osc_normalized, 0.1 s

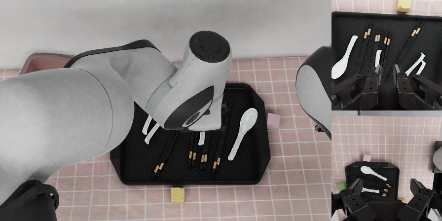R 327 -302 324, -2 0 -100, -100 2 2, 85. L 381 -77 156, 1 1 -100, 1 100 1, 23. Camera 23 15 1026, 41 -2 -91, -6 -100 0

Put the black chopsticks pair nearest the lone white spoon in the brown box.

[0.000, 0.000, 0.000, 0.000, 0.000, 0.000, -1.00, 0.015, -0.084, -0.075, 0.000, 0.001, -0.082, 0.46]
